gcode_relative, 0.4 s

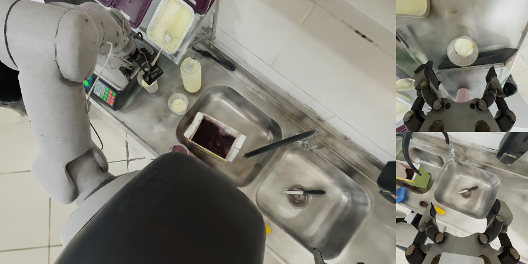R 252 -448 242, 76 31 -58, 38 -93 0, 121. L 332 427 145, 6 -10 -99, -99 14 -8, 109. Camera 182 22 936, 13 11 -99, 64 -77 0

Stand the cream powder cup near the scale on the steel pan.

T2 G91 G1 X0.1 Y-7.0 Z-9.8 A-0.2 B1.1 C-2.5 S110.4
